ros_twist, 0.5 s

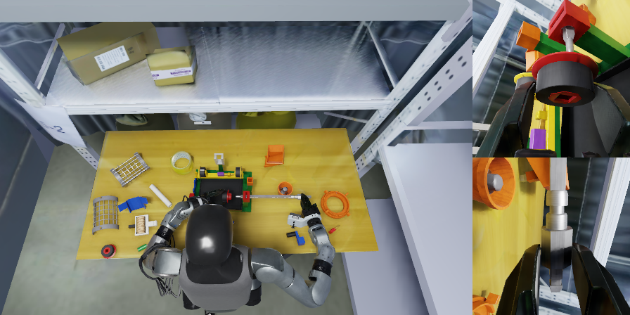R 255 -319 136, 94 18 -29, 27 9 96, 22. L 267 -11 112, 38 -91 -16, -50 -6 -86, 44. Camera -82 -38 1116, 46 -2 -89, 0 -100 2

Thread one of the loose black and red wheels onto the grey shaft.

right_twist: {linear: {x: 0.000, y: 0.000, z: 0.000}, angular: {x: 0.00, y: 0.00, z: 0.00}}
right_gripper: {position: 0.000}
left_twist: {linear: {x: -0.003, y: -0.017, z: -0.013}, angular: {x: 0.00, y: 0.00, z: -0.02}}
left_gripper: {position: 0.040}
